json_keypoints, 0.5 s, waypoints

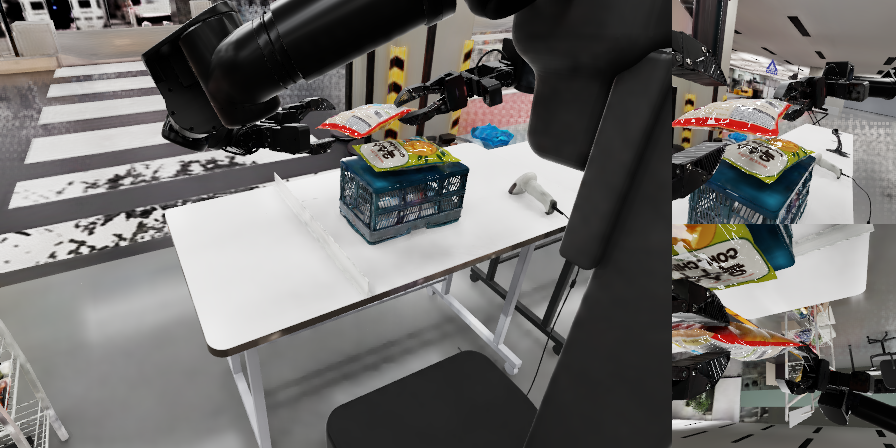R 451 -26 332, 28 91 -31, 14 28 95, 27. L 452 167 329, 26 -96 -13, -22 8 -97, 63. Camera -361 584 660, 74 -39 -55, -47 -88 1
{"right": {"points": [417.5, -135.0, 369.3, 447.7, -32.9, 309.1, 454.5, -19.4, 354.1]}, "left": {"points": [420.3, 281.2, 344.6, 442.4, 169.7, 288.3, 460.9, 163.4, 368.7]}}

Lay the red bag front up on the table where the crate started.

{"right": {"points": [417.2, -139.7, 376.6, 444.9, -37.9, 315.2, 448.1, -23.2, 357.5]}, "left": {"points": [434.5, 233.7, 317.4, 458.6, 118.9, 268.6, 475.9, 118.2, 350.2]}}
